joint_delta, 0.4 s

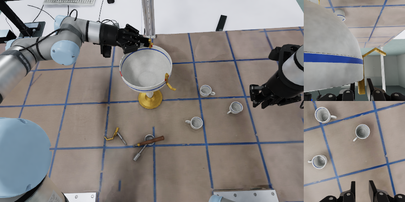R joints 71 -108 110 -92 -90 -4, 384 -368 293, -1 0 -100, -25 -97 0, 24. L joints -88 -118 -83 -76 19 -81, 666 2 307, -2 -95 -31, 100 -2 1, 21. Camera 170 -36 814, 42 4 -91, -3 -100 -5

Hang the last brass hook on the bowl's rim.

R500500500500500500499 L552532550327547648501
